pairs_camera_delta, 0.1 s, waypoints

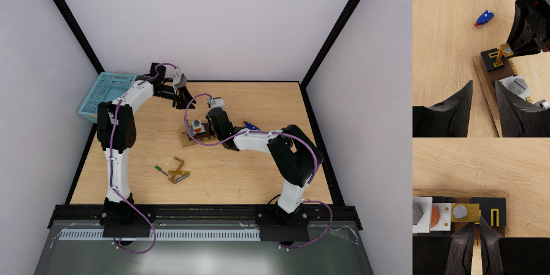R 32 -68 918, -22 -48 85, 97 -22 13, 5. L -58 -153 878, 97 18 19, -6 85 -52, 29. Camera 849, 0 -50 -86

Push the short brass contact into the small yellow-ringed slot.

R: position x=+0 y=+5 z=+9 rotation rx=-0.4 ry=+0.8 rz=-0.1 grip=-5 | L: position x=+1 y=+1 z=+0 rotation rx=+0.3 ry=+0.0 rz=+0.1 grip=+1
